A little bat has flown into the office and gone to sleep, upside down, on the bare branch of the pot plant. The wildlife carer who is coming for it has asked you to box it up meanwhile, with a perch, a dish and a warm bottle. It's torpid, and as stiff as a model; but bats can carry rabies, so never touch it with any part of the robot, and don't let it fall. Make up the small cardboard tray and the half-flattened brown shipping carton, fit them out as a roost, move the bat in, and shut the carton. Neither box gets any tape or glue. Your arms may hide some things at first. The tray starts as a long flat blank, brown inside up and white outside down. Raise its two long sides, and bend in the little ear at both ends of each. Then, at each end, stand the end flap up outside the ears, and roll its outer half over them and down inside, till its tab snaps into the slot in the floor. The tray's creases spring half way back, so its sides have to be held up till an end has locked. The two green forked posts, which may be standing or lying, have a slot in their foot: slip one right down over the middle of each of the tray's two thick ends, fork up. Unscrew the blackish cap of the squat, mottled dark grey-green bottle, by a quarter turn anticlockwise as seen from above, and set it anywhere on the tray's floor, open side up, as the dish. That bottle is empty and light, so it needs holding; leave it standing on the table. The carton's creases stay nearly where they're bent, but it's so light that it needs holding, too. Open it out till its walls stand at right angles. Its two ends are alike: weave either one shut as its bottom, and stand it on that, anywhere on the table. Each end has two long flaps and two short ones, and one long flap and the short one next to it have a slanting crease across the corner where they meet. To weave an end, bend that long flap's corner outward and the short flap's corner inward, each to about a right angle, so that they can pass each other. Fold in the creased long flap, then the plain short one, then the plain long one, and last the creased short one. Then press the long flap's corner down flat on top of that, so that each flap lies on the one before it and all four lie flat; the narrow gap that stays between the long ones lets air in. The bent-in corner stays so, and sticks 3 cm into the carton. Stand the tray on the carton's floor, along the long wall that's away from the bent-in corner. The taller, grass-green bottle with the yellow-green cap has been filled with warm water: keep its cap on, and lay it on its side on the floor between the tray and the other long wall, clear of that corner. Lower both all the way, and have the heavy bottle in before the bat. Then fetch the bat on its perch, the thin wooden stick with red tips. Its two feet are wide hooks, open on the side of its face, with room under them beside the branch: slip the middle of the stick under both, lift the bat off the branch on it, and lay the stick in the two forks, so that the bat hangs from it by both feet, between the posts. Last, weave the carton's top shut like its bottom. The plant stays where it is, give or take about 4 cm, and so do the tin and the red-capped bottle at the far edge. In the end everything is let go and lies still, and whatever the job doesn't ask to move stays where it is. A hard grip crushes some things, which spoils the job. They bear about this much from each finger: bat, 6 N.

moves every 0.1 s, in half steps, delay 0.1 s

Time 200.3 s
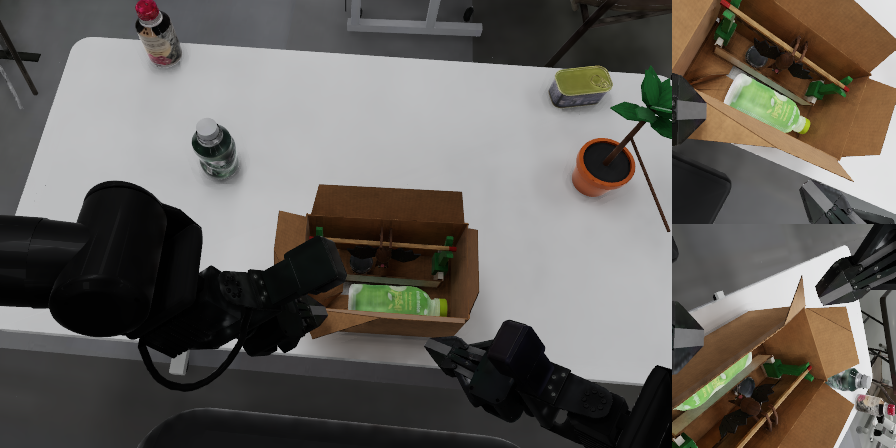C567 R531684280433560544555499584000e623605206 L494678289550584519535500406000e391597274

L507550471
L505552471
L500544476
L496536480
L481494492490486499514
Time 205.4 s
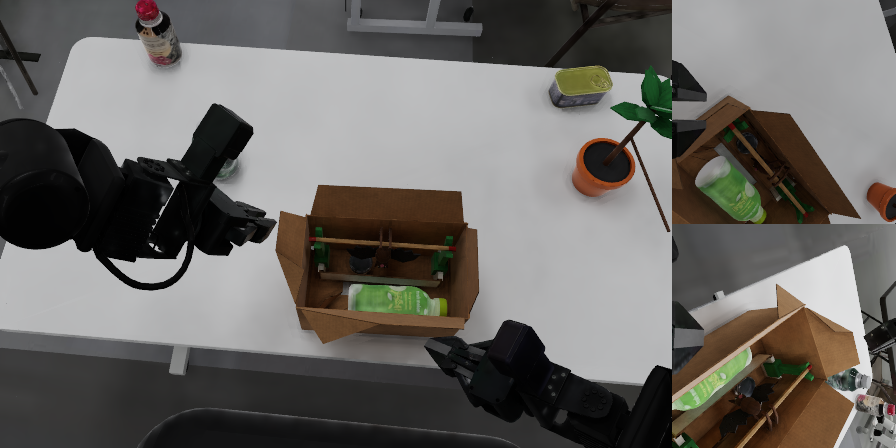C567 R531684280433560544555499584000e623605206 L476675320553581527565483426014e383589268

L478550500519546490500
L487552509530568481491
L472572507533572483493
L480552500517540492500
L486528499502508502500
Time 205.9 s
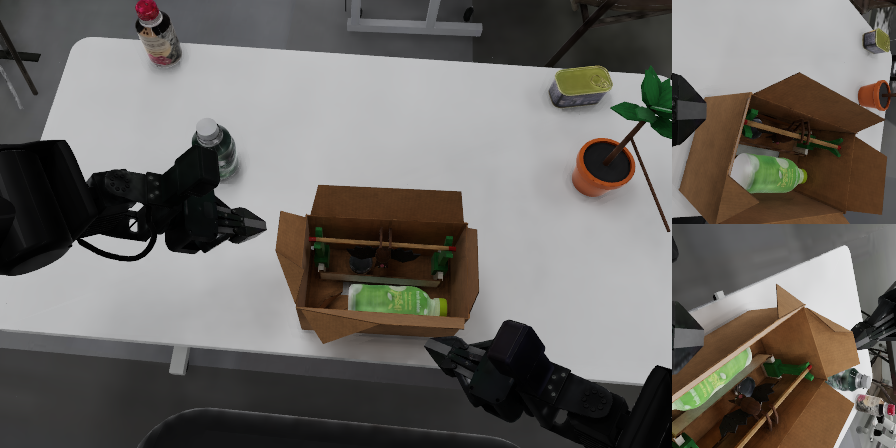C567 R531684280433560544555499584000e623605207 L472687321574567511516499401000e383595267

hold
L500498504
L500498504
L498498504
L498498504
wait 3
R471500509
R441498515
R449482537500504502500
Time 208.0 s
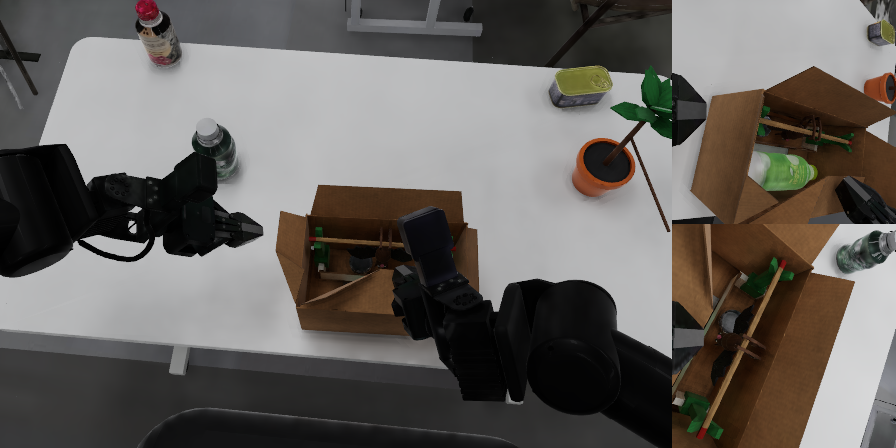C567 R523685305478579557593499537000e606625229 L471689321574567510514500401000e384597267

R526412496507448505500
R572404516512446505500
R570446520510466501500
R582468515506470499500
R558474503504470504500
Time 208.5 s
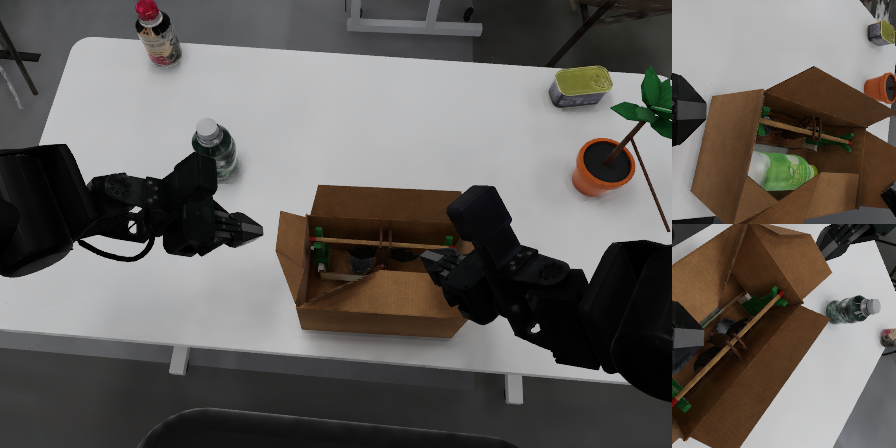C567 R531671305452574546571503570000e617611225 L471689321574567510514500401000e384597267

R590490516506470501500
R571504504502472502500
R601512511504468500500
R571508504504470502500
R561562506504470500500
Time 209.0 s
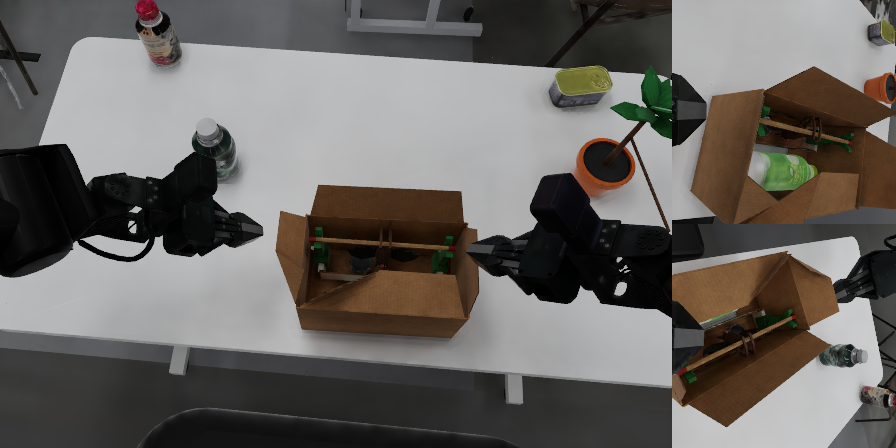C567 R547668307435570532545501589000e622603219 L471689321574567510514500401000e384597267

R526602498505450506500
R486586495500470504500
R446536501498494502500e476542518
R428500505e479532516
R426494505
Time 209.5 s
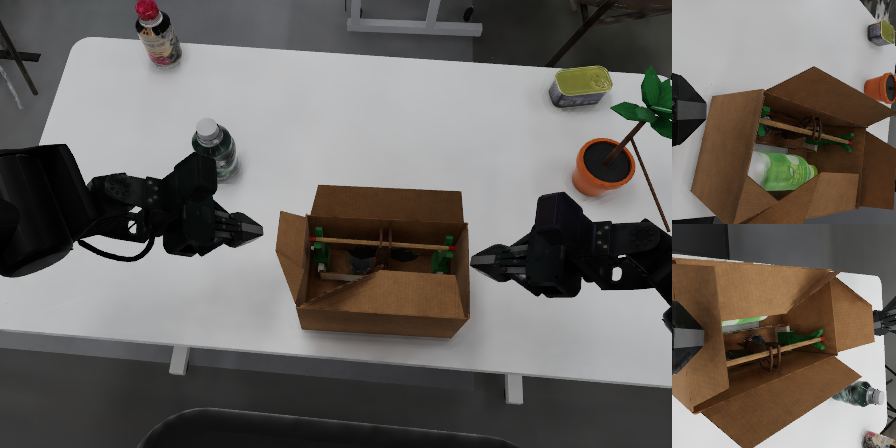C567 R546682308429568518524499597000e617611224 L471689321574567510514500401000e384597267

R440504503
R450512503
R468528499
R480536496
R493476509498494496500
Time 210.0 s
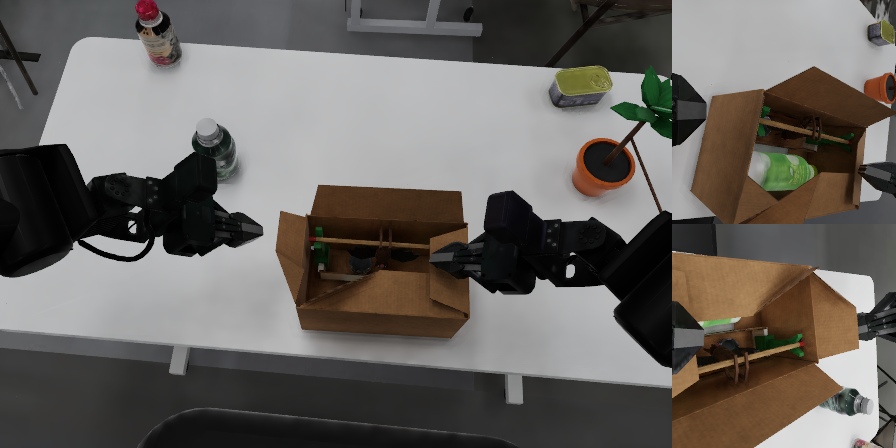C567 R535684309428567518523498597000e613616229 L471689321574567510514500401000e384597267

R496410522497488494500
R492402587503486494500
R496442631503486492500
R483476648501486494500e404512619
R483490648501486494500e381504621
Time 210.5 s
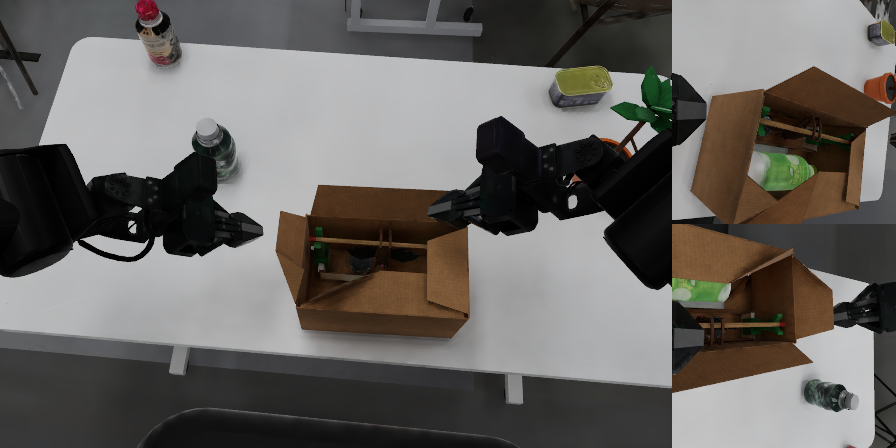C567 R533672326431572508511500599000e606614242 L471689321574567510514500401000e384597267

R486550590499488494500
R493602535501490492500
R496570460495494494500
R489498421
R489466423
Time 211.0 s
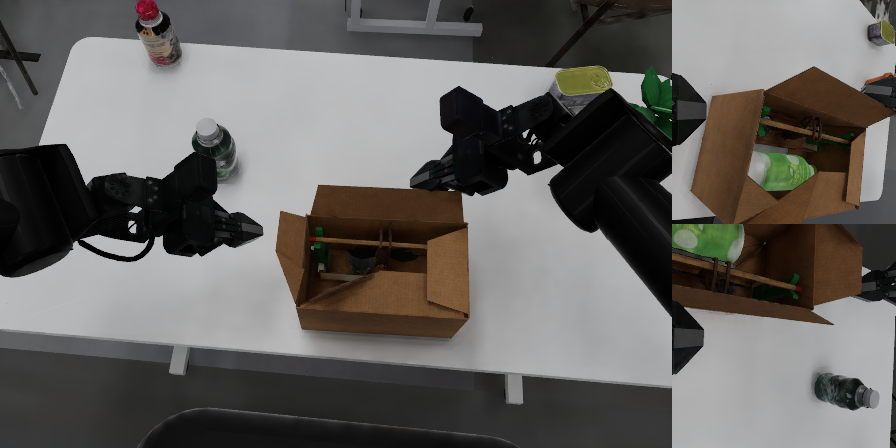C567 R529682336433575502502500600000e589618256 L471689321574567510514500401000e384597267

R484476435
R483496443
R493512446
R502532452e517520464
R504542457e509524467
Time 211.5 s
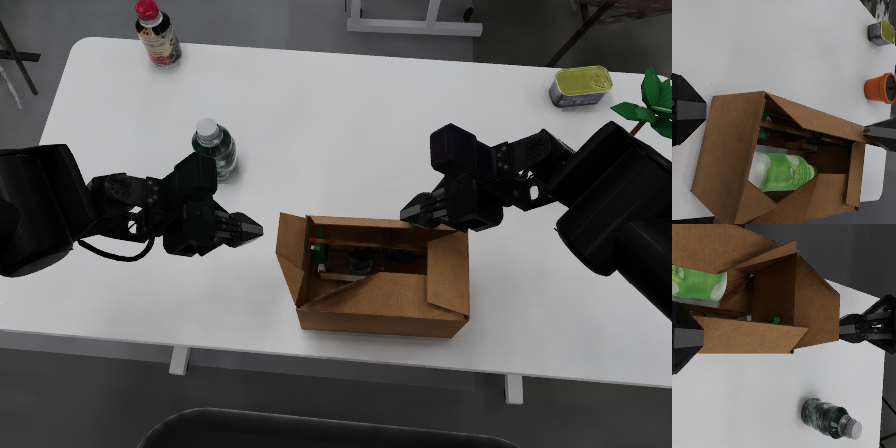C567 R525679322433574502502498600000e600618246 L471689321574567510514500401000e384597267

R505548467
R508546473
R510530483
R511518489
R512510497
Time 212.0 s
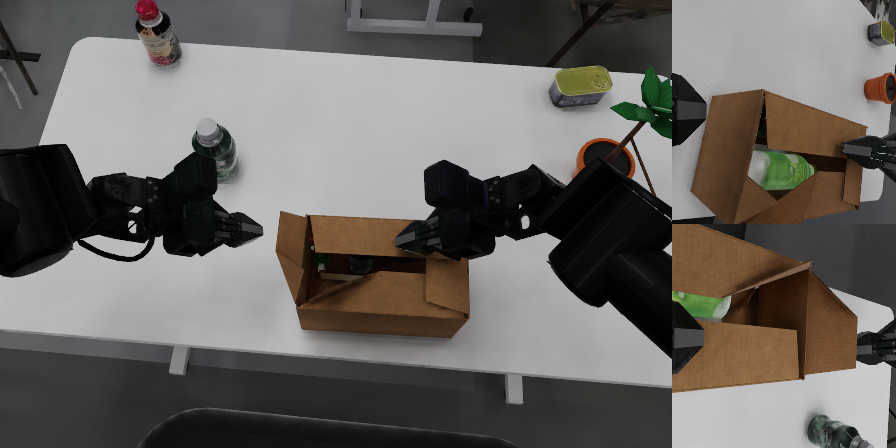C567 R524686317433574502502499600000e601622242 L471689321574567510514500401000e384597267

R512510497
R512510497
R512510497
R512508497
R506504499
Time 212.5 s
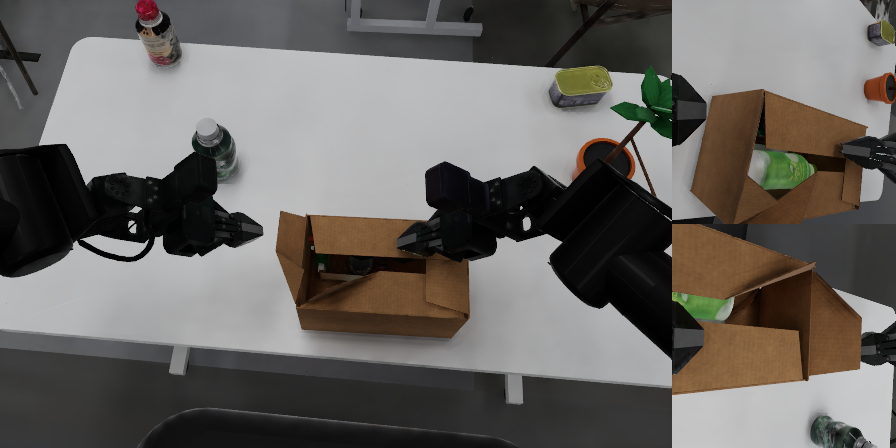C567 R524687316433574502502499600000e601622241 L471689321574567510514500401000e384597267

R504502500
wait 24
R528470497502508502500 L524486494
R558438497505518506500 L547472490500498500500
R594436495510544517500 L565462490
R614452492515568527500 L568462494
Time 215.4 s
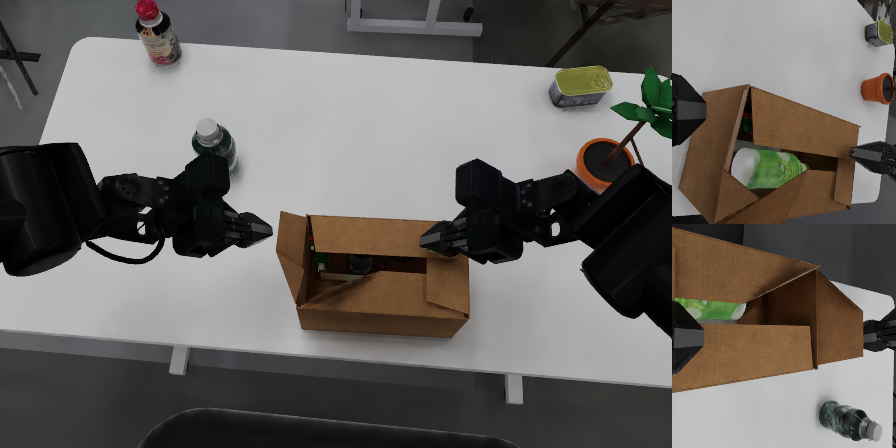C567 R534681316432572511514498599000e608618234 L477686320573567511515499401000e385596268

R631474478513574527500 L562476496
R626474474511572527500 L556490497
R606480476508560523500 L558498495
R584486478508548519500e522458434 L564498494
R539492486505526512500e509482465 L562502494
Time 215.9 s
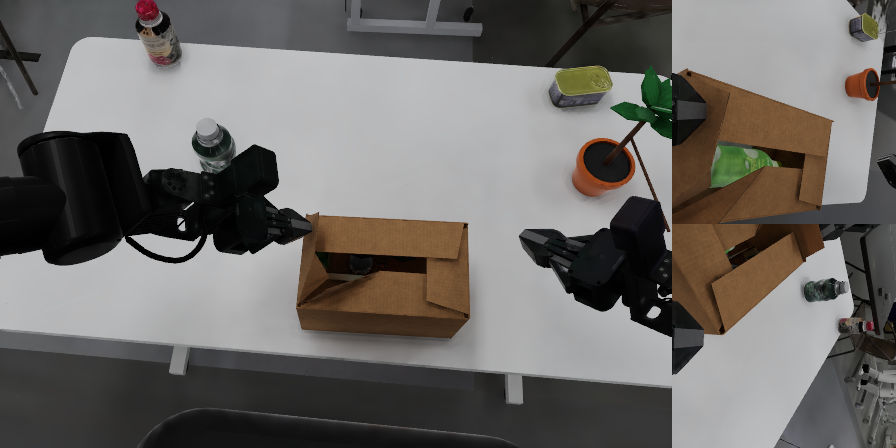C567 R565673313440553560570498571000e622606207 L491682320573567511515500401000e390596274

R505498491500506504500 L558508495
R490490503 L540526494
R493486507 L526540494
R493486507 L509484489496472504500
R493486507 L500424482493446509500
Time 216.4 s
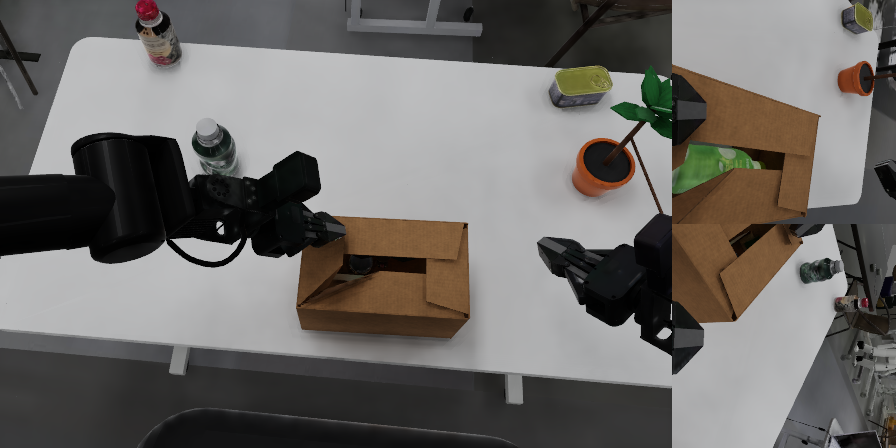C567 R569674311444552564575499566000e623604203 L501685320572567514520500402000e397599278

R494490505 L506416439495442507500
R496494502 L507456445498466504500
R496496502 L504488411492468505500
L499492442496470504500
L507500405490468503500
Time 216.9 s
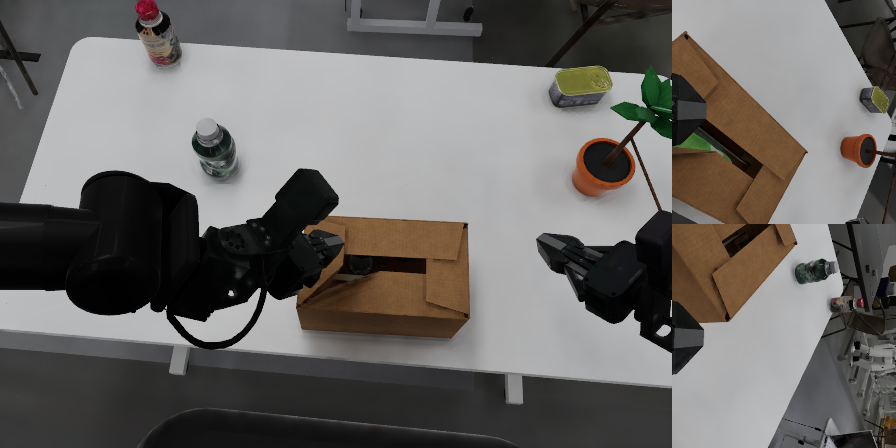C567 R568672312443550565575499566000e623604203 L500673308556573540559499419000e393597275

L500502440494470505500
L509508399490466503500e523562492
L500550436493444507500e547596492
L511602441484444505500
L494576497490468505500
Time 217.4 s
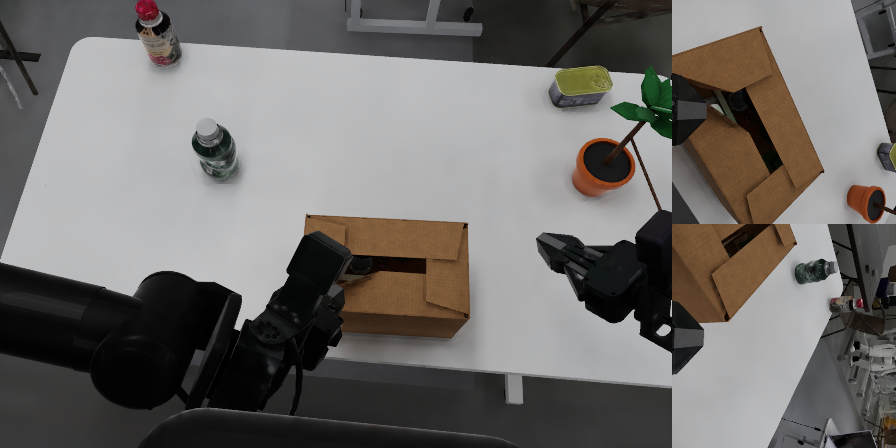C567 R568672312443550565575499566000e623604203 L499678295532576556587500450000e397609274

L486526525492496501500
L481496556
L490490561
L494496549
L496500547
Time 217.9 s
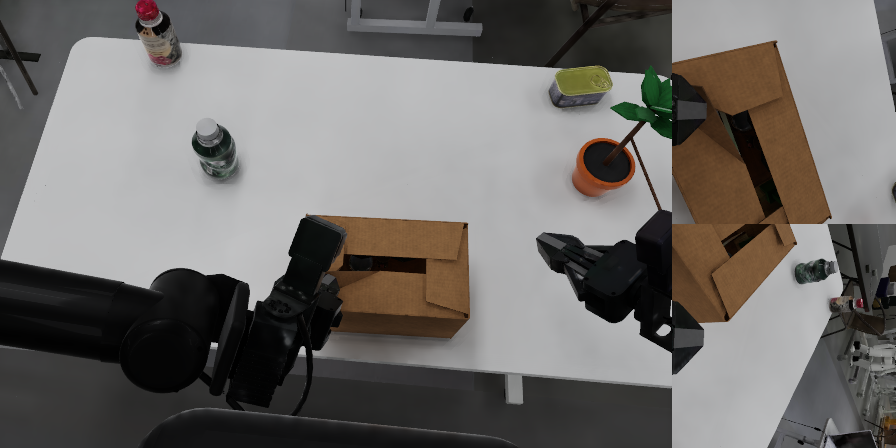C567 R568672312443550565575499566000e623604203 L497684302527579555590499457000e400613274

L493512533
L492520523
L493520509
L494520501
L496514496
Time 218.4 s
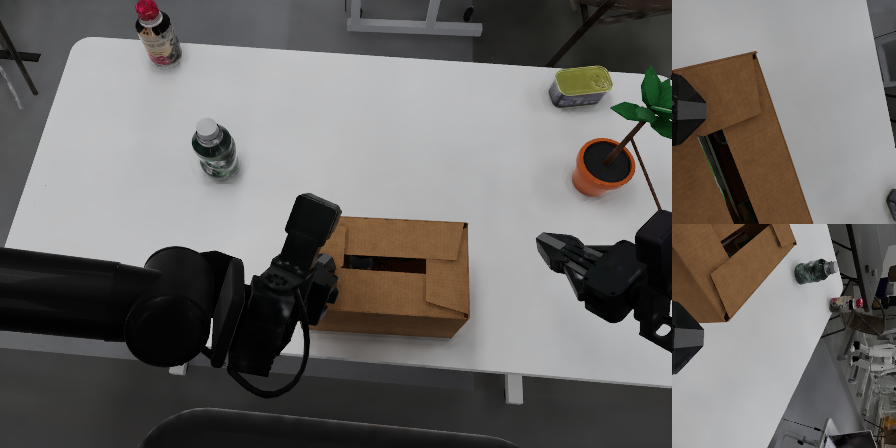C567 R568672312443550565575499566000e623604203 L496686309527578556590499457000e400611275

L497510494
L484464501502506500500
L471424509506512495500
L428430543519530484500
L389460564526544480500
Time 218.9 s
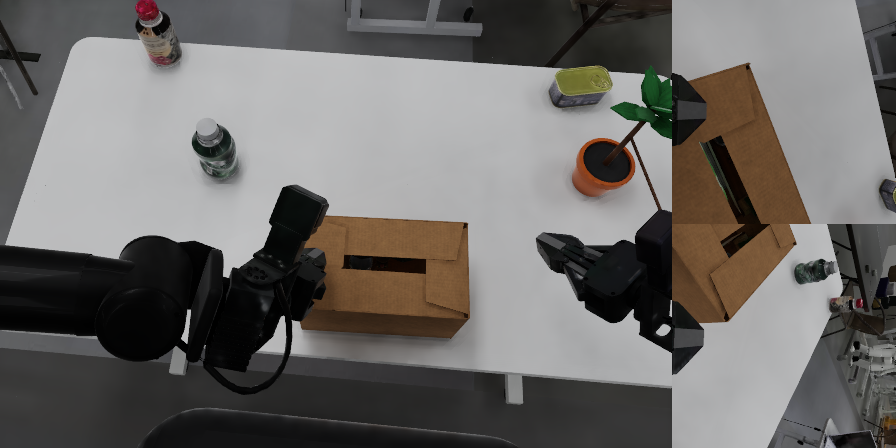C567 R568672312443550565575499566000e623604203 L493678311536575555585497448000e393606272

L398496544516522495500
L401496541513522493500
L444494523509524489500
L396500548515522491500
L410490542519536484500
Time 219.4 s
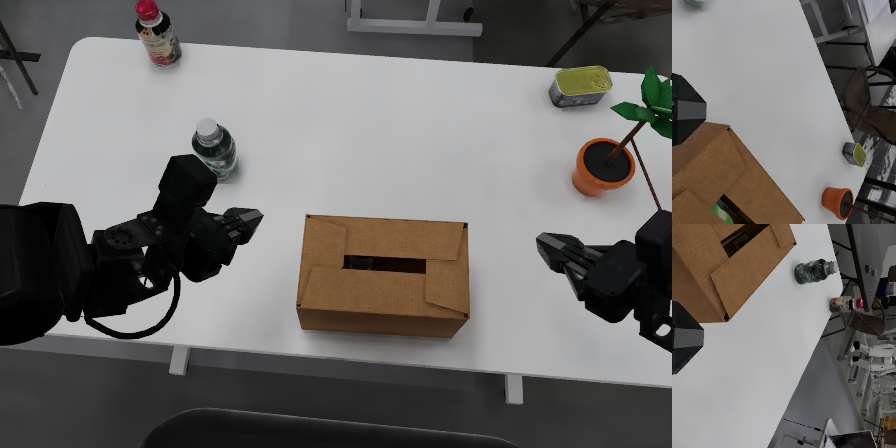C567 R568672312443550565575499566000e623604203 L473673321562559552566496425000e375595256

L384504551517528490500
L440506524509516493500
L475512508
L499508494
L502504496
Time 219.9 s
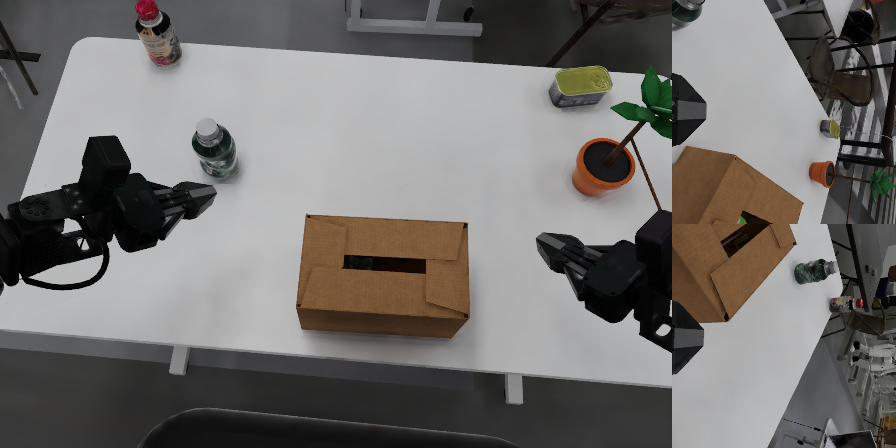C567 R568672312443550565575499566000e623604203 L457672329574549545552500415000e372593250

L502504496
L502504496
L502504496
hold
hold
hold
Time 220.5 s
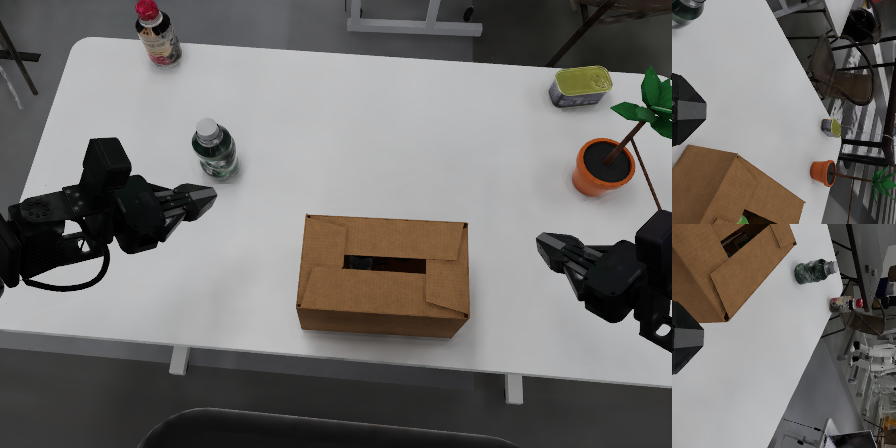C567 R568672312443550565575499566000e623604203 L458673328574549545552500414000e372593250

hold
R500500500500500500540 L500500500500500500540
R500500500500500500540 L500500500500500500540
R500500500500500500540 L500500500500500500540
R500500500500500500540 L500498500500500500540
R500500500500500500540 L500498500500500500540
R500500500500500500540 L500500500500500500540
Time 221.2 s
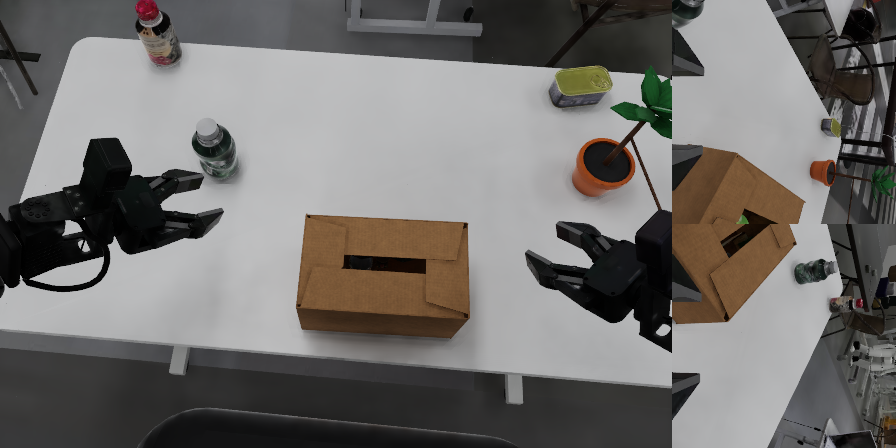C567 R568672312443550565575499566062e623604203 L458673328574549545552500414061e372593250

R500500500500500500537 L498500502500498502537
R500500500500500500524 L498500502500498502524
R500500500500500500511 L500498500500500500511
R500500500
hold
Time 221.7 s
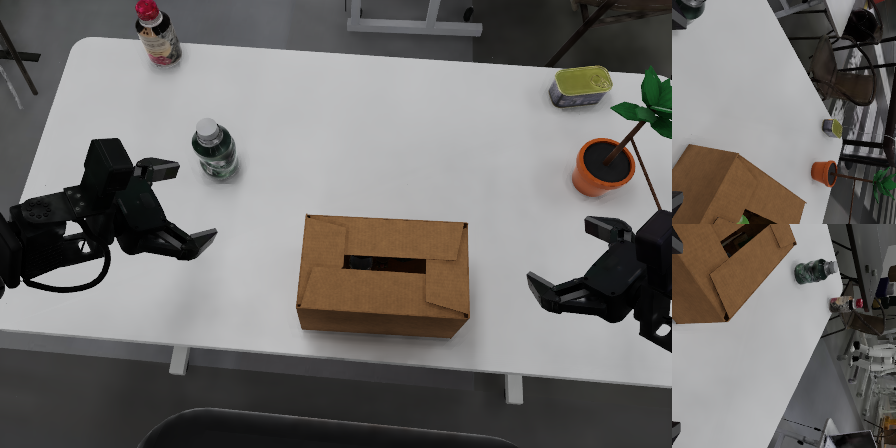C567 R568672312443550565575499566107e623604203 L458673328574550545552500415106e372593250

hold
hold
hold
hold
hold
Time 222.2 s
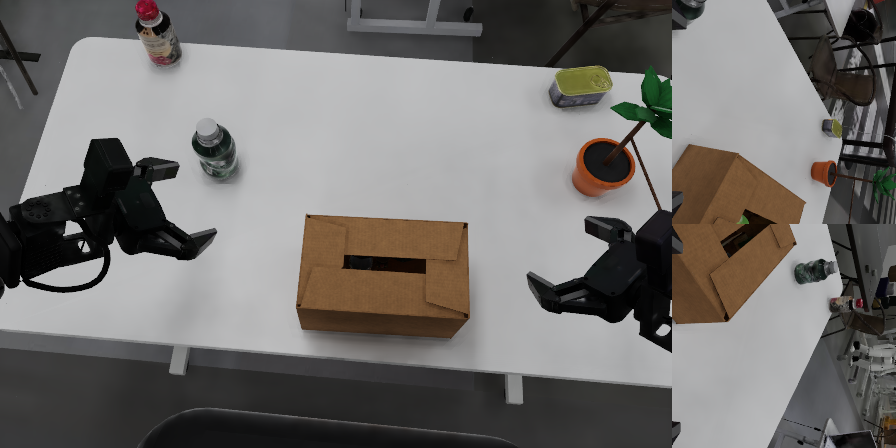C567 R568672312443550565575499566107e623604203 L458673328574550545552500415106e372593250

hold
hold
hold
hold
hold
